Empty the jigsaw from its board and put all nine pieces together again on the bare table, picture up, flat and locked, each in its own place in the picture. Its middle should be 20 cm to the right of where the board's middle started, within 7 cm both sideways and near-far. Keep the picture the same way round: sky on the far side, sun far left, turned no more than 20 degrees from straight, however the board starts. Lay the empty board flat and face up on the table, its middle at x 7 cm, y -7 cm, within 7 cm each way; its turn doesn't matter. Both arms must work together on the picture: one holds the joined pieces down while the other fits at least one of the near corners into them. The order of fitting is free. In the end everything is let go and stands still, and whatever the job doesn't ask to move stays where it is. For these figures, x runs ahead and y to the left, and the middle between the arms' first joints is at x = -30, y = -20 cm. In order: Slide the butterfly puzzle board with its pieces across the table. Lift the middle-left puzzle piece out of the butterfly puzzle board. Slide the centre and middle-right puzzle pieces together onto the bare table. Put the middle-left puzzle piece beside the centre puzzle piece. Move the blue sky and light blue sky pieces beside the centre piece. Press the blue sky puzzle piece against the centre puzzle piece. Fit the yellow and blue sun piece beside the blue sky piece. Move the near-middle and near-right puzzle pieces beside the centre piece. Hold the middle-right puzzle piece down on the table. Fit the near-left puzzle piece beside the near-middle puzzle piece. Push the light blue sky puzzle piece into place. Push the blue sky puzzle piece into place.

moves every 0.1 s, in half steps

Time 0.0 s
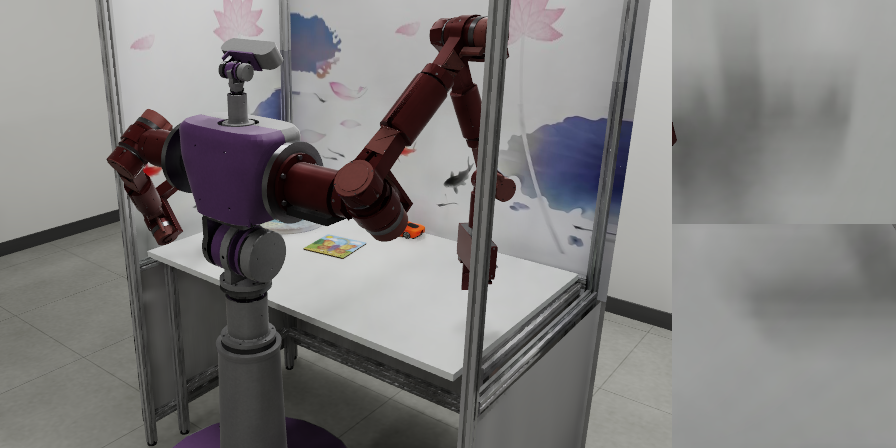C520 R582687644499600501514501401093e558526616 L426687771499600501576501435092e358668760

L514498501502500499500
R495504491 L534496503505498496500
R495504491 L568492506509494492500e526472531
R498502494 L596488506511494488500e544466537
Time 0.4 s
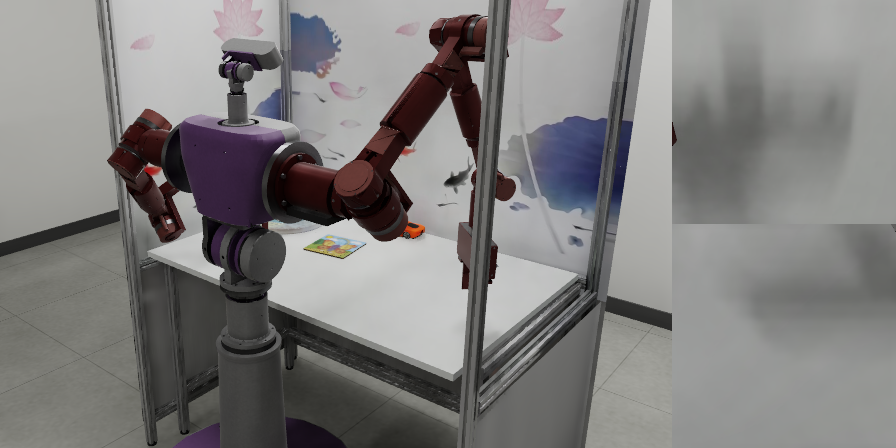C520 R582686644499600501514501401093e558526616 L435686771503600506577501437092e363666762

R497502497 L620484506514494488500
L631484510517490489500
L637484508517492486500
L637482508518492485500e588474512
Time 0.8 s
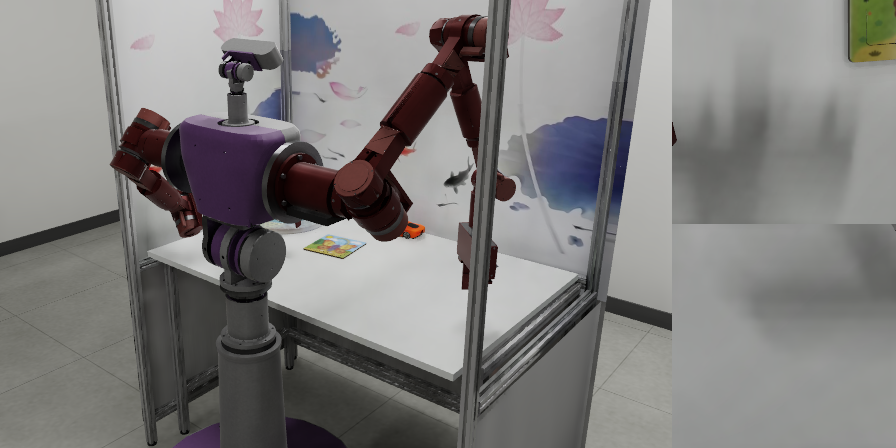C520 R582686644499600501514501401093e558526616 L462684774511598519582502442092e381663765

L636482506518492485500e587470508
L636480506517494486500
L624482505515494487500
L610484507514492488500
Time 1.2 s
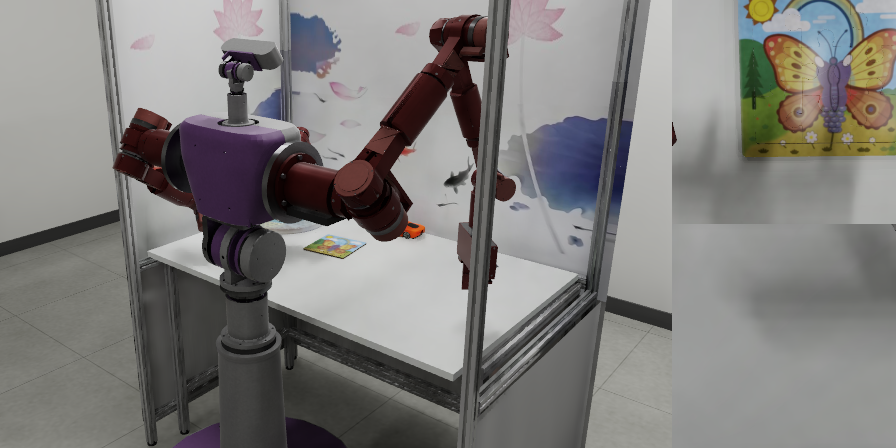C520 R582687644499600501514501401093e558526616 L488681775518593532585501447092e397658765

L575488502509496492500
L545490501506498495500
L523494502
L508496501
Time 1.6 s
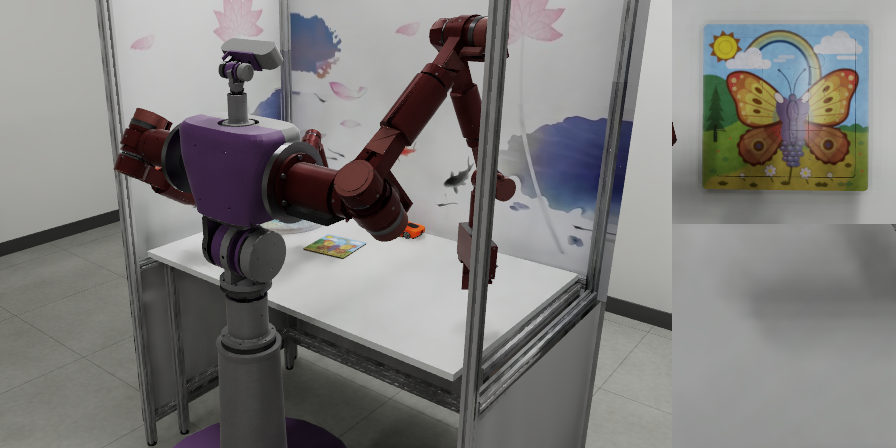C520 R582687644499600501514501401093e558526616 L496680776520591536586501448092e404656764

L504496502
L504496502
L503498500
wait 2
L505506509
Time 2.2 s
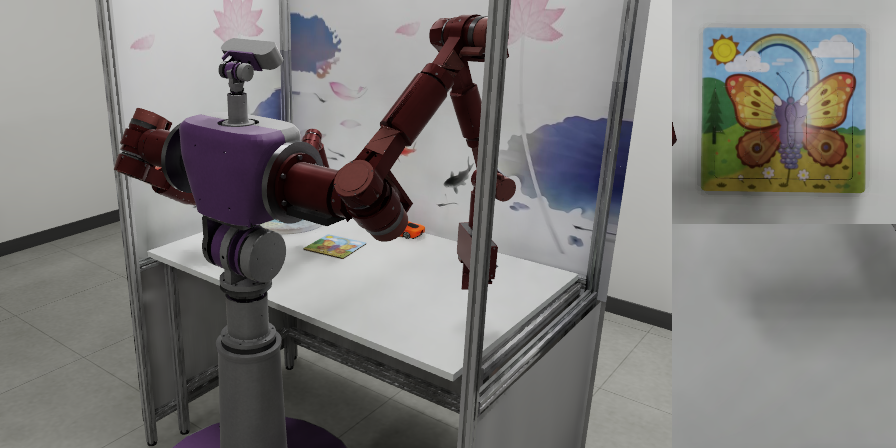C520 R582687644499600501514501401093e558526616 L497680776521591536586501449092e404656764

L511514517
L521532537500500500486
L531546555500502500486
L538558567498502501480
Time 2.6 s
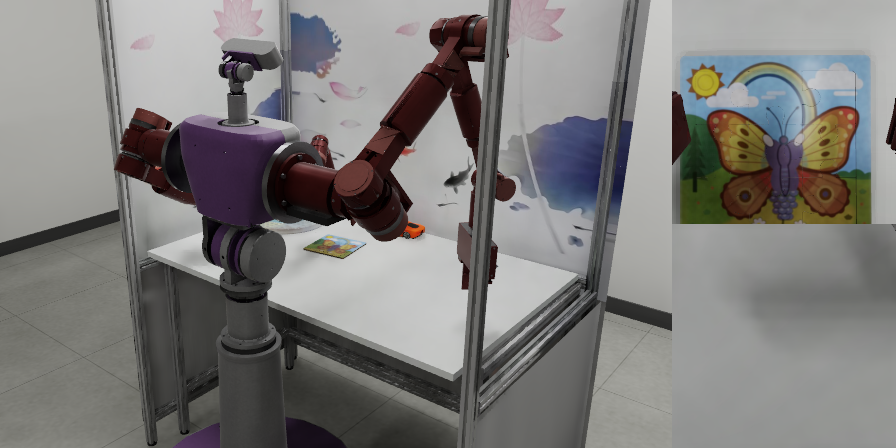C520 R582687644499600501514501401093e558526616 L503688784522591535585500447075e404656764

L543566576500500500483
L534560560500500500487
L522556545500500500491
L511542519
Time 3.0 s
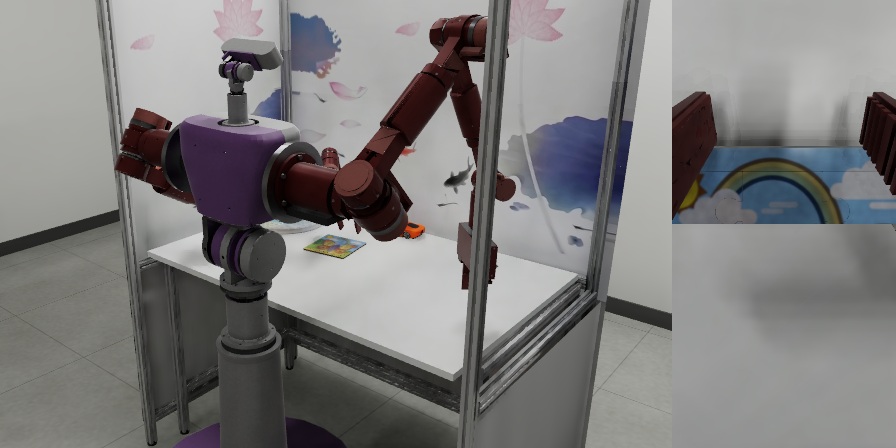C520 R582687644499600501514501401093e558526616 L509700797522591535585500448058e406655764

L501532502
L499516498
hold
hold
